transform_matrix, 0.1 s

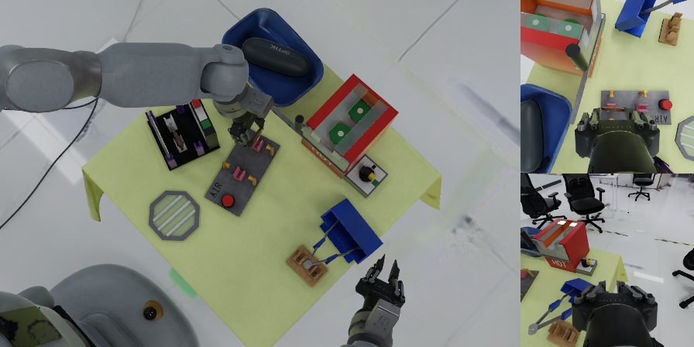R 619 -336 192, 70 25 -67, 34 -94 -1, 22. L 626 58 91, 7 -25 -97, -95 -30 1, 49. Camera 361 -228 1448, 15 16 -98, 72 -69 0
right matrix: 0.628 0.336 0.702 0.619 0.220 -0.942 0.254 -0.336 0.746 -0.006 -0.666 0.192; gripper: 0.022
left matrix: 0.291 -0.954 0.069 0.626 -0.921 -0.298 -0.250 0.058 0.259 0.010 -0.966 0.091; gripper: 0.049

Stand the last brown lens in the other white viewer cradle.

right matrix: 0.629 0.336 0.701 0.620 0.219 -0.942 0.254 -0.336 0.745 -0.006 -0.666 0.192
left matrix: 0.388 -0.919 0.060 0.610 -0.881 -0.390 -0.269 0.086 0.270 0.051 -0.961 0.135; gripper: 0.039
